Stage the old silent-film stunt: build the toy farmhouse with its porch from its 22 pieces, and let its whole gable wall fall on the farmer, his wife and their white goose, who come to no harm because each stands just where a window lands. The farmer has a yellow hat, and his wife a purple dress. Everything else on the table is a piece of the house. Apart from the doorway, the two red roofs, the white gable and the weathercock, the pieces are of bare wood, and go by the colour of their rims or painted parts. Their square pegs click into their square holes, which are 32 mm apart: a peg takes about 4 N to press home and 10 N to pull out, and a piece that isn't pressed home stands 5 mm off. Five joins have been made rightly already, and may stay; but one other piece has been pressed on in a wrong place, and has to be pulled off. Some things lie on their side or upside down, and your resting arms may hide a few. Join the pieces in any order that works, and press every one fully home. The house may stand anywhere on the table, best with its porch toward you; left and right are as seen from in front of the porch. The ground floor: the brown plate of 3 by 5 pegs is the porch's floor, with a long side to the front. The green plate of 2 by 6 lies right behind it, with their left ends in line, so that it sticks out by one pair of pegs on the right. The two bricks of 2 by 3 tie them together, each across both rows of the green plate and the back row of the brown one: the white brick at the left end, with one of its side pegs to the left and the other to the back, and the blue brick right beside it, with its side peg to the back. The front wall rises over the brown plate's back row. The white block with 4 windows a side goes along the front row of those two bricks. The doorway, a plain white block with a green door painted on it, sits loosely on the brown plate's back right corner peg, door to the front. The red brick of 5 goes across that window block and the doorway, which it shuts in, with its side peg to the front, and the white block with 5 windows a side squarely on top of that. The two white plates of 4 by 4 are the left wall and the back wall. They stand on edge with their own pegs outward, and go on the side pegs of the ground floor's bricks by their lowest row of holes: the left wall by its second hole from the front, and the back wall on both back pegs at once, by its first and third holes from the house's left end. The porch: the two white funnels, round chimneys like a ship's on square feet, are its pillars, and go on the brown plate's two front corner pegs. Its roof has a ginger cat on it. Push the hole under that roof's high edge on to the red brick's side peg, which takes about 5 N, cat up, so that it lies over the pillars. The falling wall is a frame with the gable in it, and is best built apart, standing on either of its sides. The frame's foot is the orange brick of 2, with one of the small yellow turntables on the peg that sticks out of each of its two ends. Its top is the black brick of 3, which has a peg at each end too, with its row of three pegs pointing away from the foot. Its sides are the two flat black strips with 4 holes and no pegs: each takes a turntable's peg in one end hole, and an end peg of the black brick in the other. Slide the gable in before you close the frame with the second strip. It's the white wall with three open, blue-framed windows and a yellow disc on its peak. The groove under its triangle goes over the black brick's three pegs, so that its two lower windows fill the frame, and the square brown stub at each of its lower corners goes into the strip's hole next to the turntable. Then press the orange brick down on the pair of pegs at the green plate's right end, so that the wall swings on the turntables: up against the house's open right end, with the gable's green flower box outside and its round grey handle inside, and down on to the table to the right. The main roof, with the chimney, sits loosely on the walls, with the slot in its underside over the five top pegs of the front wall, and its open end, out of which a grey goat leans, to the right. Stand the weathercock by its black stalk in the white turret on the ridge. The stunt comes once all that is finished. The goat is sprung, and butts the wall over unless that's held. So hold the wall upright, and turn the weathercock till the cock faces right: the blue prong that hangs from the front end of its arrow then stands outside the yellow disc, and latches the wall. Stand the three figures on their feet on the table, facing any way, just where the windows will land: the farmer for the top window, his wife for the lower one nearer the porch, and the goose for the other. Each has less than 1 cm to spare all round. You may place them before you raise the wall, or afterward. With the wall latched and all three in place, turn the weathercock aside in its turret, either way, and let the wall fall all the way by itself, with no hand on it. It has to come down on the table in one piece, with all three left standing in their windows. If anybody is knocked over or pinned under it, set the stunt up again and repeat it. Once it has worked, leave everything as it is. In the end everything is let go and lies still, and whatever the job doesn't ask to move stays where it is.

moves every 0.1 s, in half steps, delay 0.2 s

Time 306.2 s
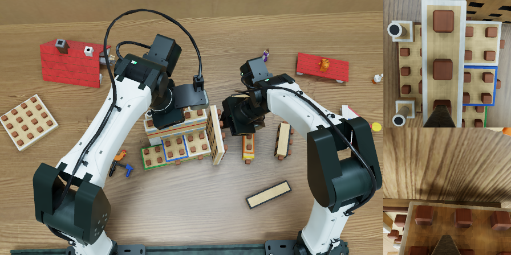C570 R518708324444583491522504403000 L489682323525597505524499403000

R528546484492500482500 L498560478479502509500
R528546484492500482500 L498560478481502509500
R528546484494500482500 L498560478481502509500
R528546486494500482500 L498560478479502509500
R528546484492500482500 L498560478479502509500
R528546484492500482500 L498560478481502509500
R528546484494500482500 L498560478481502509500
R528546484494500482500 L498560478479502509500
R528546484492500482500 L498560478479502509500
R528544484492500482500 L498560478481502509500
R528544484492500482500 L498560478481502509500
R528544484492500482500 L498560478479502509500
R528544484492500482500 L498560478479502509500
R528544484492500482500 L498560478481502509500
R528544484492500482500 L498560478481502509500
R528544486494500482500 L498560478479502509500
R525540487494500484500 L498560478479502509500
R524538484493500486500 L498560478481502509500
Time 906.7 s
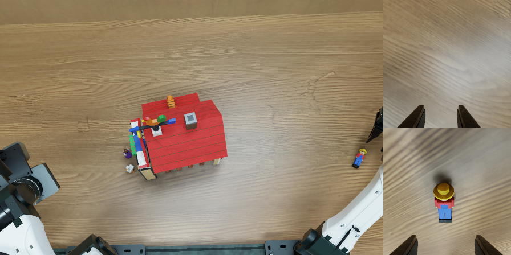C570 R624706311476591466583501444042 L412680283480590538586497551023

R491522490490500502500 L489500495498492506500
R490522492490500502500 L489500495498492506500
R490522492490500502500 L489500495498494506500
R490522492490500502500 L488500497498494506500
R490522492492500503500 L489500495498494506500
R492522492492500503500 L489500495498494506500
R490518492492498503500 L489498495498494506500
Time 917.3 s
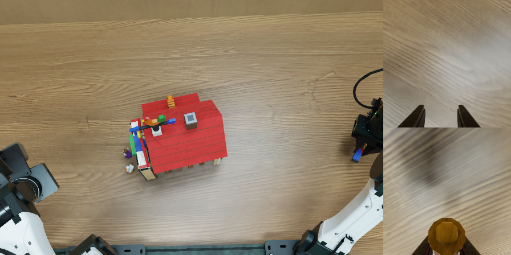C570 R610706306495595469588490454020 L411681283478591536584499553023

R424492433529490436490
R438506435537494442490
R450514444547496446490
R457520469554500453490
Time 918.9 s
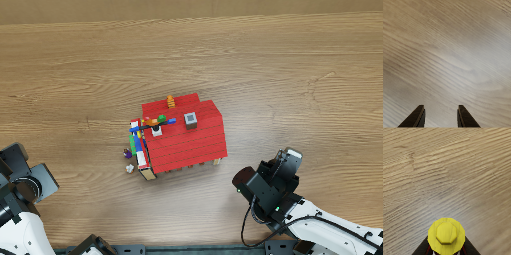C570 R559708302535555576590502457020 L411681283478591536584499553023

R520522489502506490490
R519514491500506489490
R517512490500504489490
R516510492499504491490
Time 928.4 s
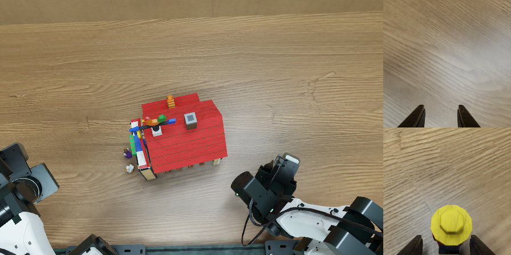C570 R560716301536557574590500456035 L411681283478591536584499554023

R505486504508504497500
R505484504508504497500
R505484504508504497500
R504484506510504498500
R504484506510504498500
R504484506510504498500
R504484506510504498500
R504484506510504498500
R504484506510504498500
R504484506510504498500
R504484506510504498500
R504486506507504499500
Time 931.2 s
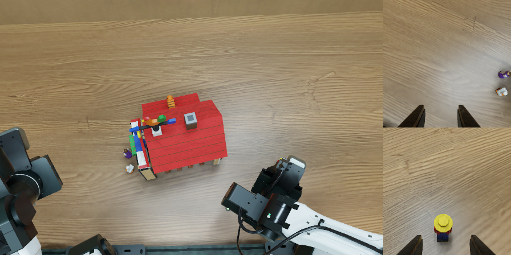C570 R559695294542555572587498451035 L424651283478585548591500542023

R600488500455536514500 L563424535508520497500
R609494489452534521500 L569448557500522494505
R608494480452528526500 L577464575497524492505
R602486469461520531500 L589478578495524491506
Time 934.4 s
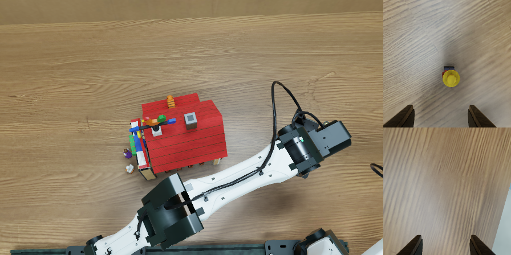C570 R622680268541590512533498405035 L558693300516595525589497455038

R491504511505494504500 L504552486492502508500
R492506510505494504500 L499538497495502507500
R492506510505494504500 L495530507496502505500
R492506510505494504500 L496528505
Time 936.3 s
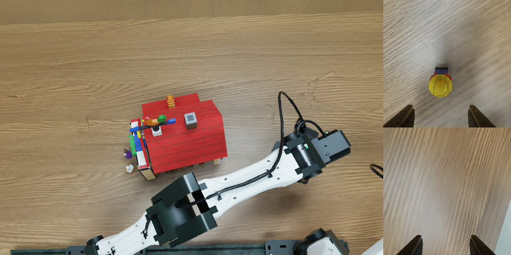C570 R621681269540591514534500406035 L560701298514596524589498455038

L498512499
L498510499
L497508501
L498508499
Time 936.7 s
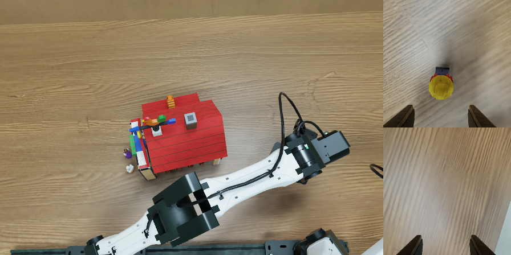C570 R621681269539591514535500406035 L559703298513596523589499455038

L498508499
L498508499
L498508499
L498508499
L498508499
L499514502
L499520502499504502500
L501534507
L501542507
L500540506497504503500
L497536507
L498530510
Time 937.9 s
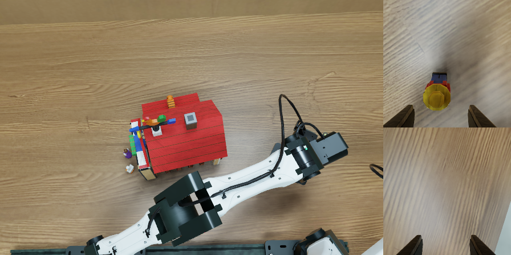C570 R621681269539591514535500406035 L560706299513596523588499453038

L498528510
L497528507
L498528506
L498528506
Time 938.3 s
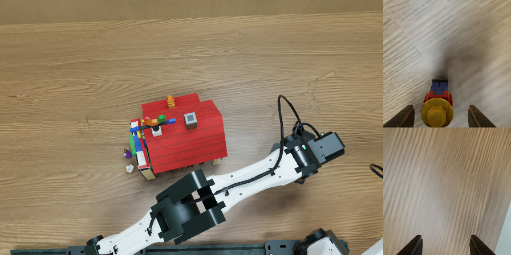C570 R621681269539591514535500406035 L561710300513596523588499452038

L498528506
L496522505
L496518505
L496512505
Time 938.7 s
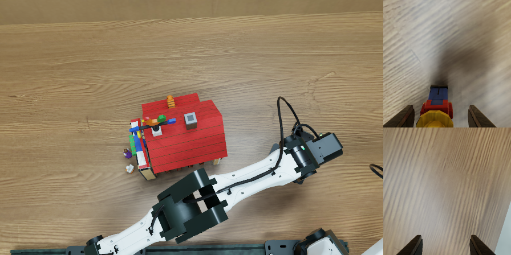C570 R621681269539591514535500406035 L561713300513597523588499452038

L497510503
L498510504
L498510504
L498510504
L498508504
L498508504
L498508504
L498506504
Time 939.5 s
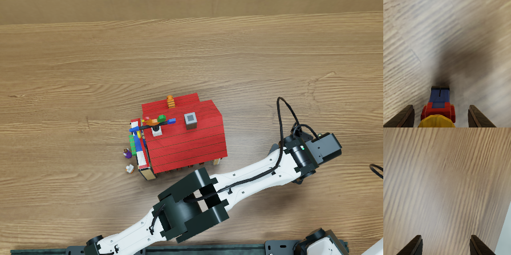C570 R621681269539591514535500406035 L561714300513597522588500452038

L498506504
L498506504
L498506504
L499506502
L499506502
L499506502
L499506502
L499506502
L499506502
L497504501
L497502501
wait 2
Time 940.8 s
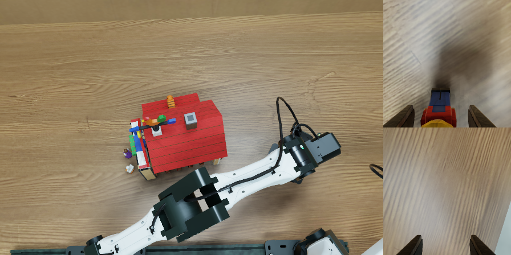C570 R621681269539591514535500406035 L561714300513597522588499452038

hold
L499500502500500500462
L499500502500500500462
L500500500500500500481
L500500500500500500481
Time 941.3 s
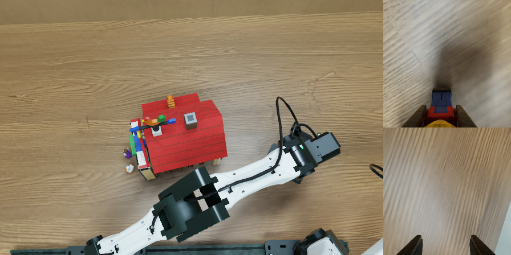C570 R621681269539591514535500406035 L560714301513597522588499452020

L500500500500500500481
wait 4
L509458504505500493490
L516416509508500486490
L510396513508500486490
L508374518509500484490
L497350529510498480490
L487328536512496477490
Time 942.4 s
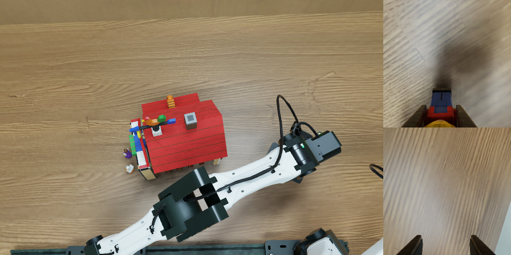C570 R621681269539591514535500406035 L560713300512597521588500452020

L474312541513496475490
L464308544515496474490
L453312539515498474490
L446318531516498476490
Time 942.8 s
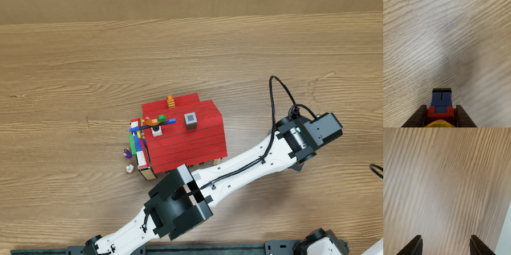C570 R621681269539591514535500406035 L556699305513597522589499454020

L440324525516498478490
L436326519516498478490
L427332513517498479490
L423334509517498479490
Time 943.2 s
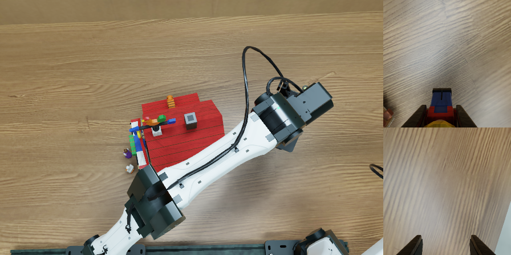C570 R621681269539591514535500406035 L545676312518595527590495458020

L414340503518498482490
L410348502518498482490
L400380501514496488490
L392410505509496493490
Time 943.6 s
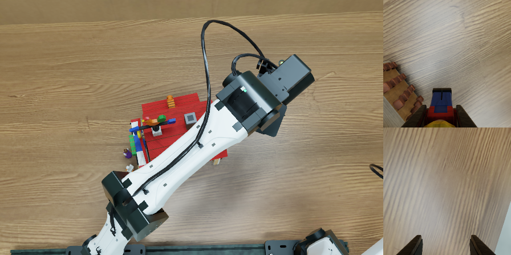C570 R621681269539591514535500406035 L534660315520593531591493460020

L383430510508494497490
L376446511506494500490
L372456510504494502490
L371462507504494502490
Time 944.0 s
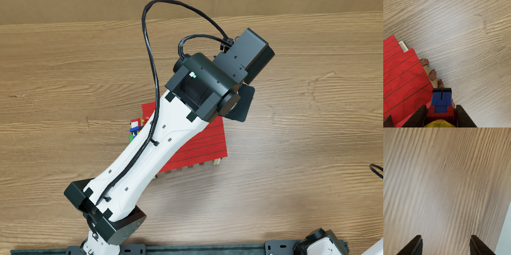C570 R621681269539591514535500406035 L515648319520592535594493466020

L374464501506494500490
L375464498508494501490
L377464488509496499490
L377466483508496501490
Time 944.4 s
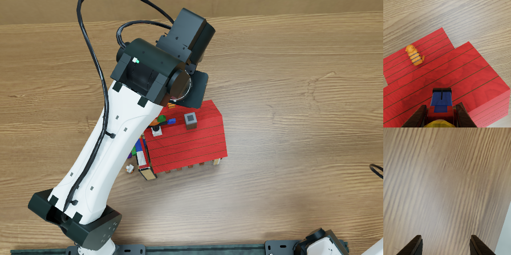C570 R621681269539591514535500406035 L495647324514593534596496473020

L378472471508496501490
L381476463507494503490
L387484453507494503490
L393488451507496503490
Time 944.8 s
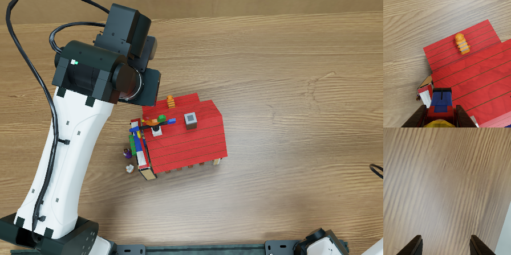C570 R621681269539591514535500406035 L470646323508594534598498482020

L406508454506496502490
L417524459506498502490
L438552467504500502490
L449570472502500501490
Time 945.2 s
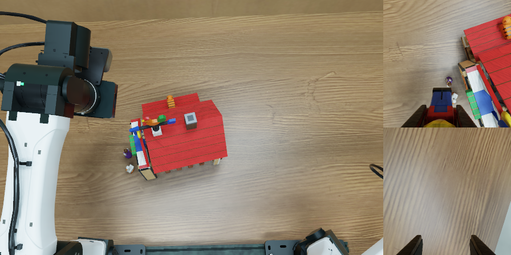C570 R621681269539591514535500406035 L450650317503594534599501490020

L461586473500500500490
L467594471500500500490
L472596464500500500490
L474596459
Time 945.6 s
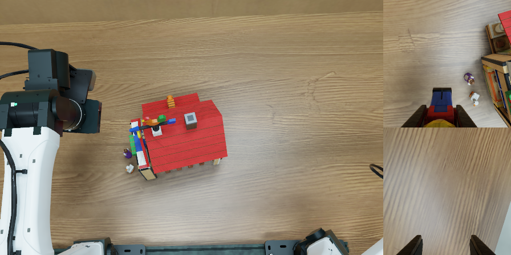C570 R621681269539591514535500406035 L440666314501595532600501493020

L478594454503500499490
L482592449501500498490
L487588449501500498490
L490586450503500499490
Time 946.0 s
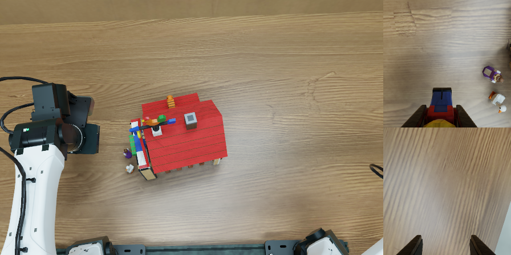C570 R621681269539591514535500406035 L435685309500596530600501495020

L495572461
L498562469503500499490
L501550481501502498490
L504546486495502496490
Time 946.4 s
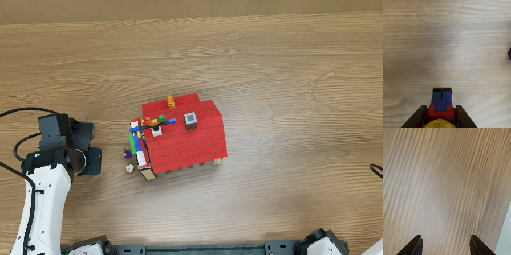C570 R621681269539591514535500406035 L432704300500596527600501497020

L505530493
L505516498
L503500503
L503494503
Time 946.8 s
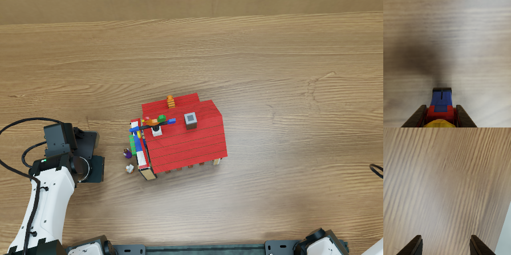C570 R621681269539591514535500406035 L432713297501597523600500497020

L503494503
L505494504
L503494503
L503494503
L503494503
L503494503
L503494503
L503494503
L503494503
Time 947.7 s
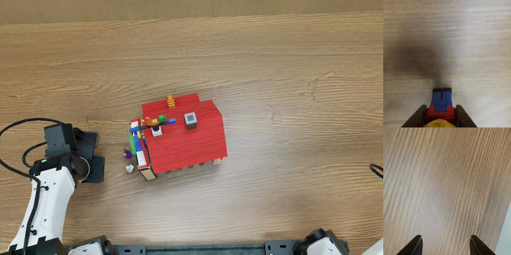C570 R621681269539591514535500406035 L432713297501597523600499497020

L501494503
L501494503
L500494504
L500494504
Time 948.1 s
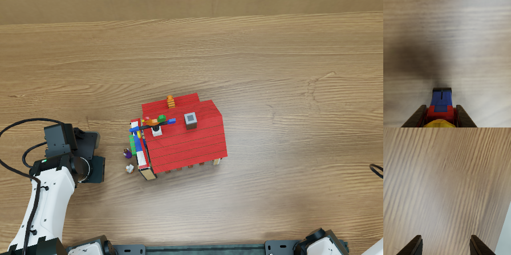C570 R621681269539591514535500406035 L432713297502597523600498497020

L501494503
L499494502
L499494502
L501494503
L501494503
L499494502
L498494504
L500494504
L500494504
L499494502
L499496502506500502490
L499500502506500502490
L499502502
L499504502
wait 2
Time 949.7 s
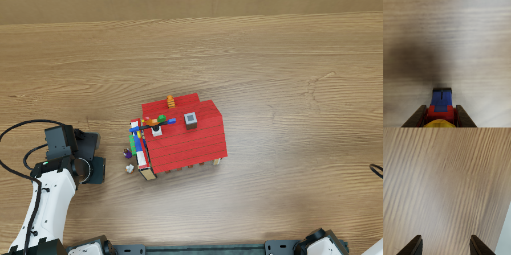C570 R621681269539591514535500406035 L432714297502597525600499497020

hold
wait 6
L499498502502500501516
L499498502502500501516
L500498500500500500513
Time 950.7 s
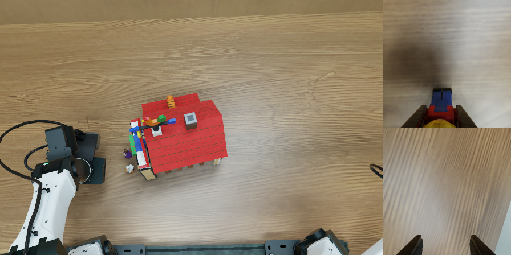C570 R621681269539591514535500406035 L432714297502597526600499497021

hold
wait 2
R498484516504490500500 L498472510508500501500
R494468534507480499500 L493444521514500504500
R487462557506464500500 L493432512512500503500
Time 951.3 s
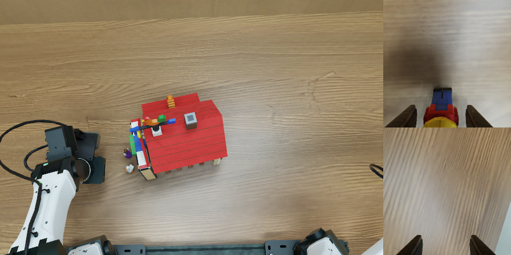C570 R621680269539591515535500406035 L432714297501596527600499497034

R479468571503452503500 L491430505509500499500
R464472591500438506500 L491436481506502490500
R454468604500428506500 L491438466507504479500
R443464611502420505500 L494438456515506465500
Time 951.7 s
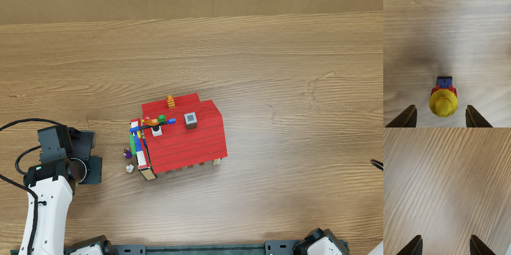C570 R619674276538590524549503413035 L432707296501596529600500497034

R435464609503418503500 L501438455523508455500
R421466606503418503500 L508434464540508452500
R414468603505418504500 L512426477555506451500
R407470593504418506500 L512424498561506463500
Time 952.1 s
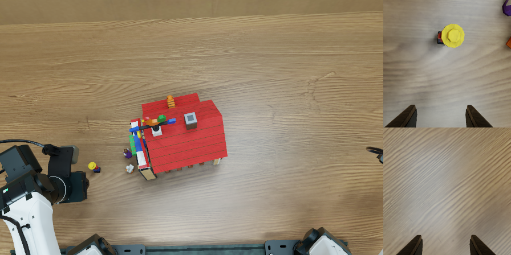C570 R610666296521590538583505444035 L429699283518594529598479505034

R400470588504420506500 L508424512565506475500
R393472581505420504500 L502438522553504481500
R387472574507420505500 L494452524543502485500
R382476564507422505500 L499476519526504489500
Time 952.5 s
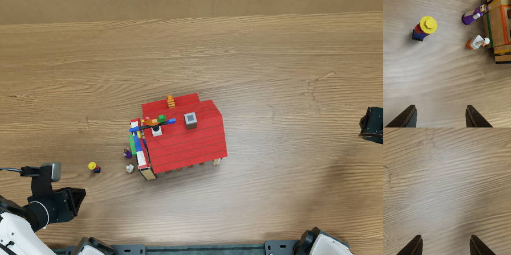C570 R594660313501589546598507484035 L431691277536579550590456504034

R378476558507422505500 L505492513516502492500
R371478548508424506500 L507496509511502494500
R370478541508424508500 L506498507508500492500
R368480530508426508500 L504496506507500494500
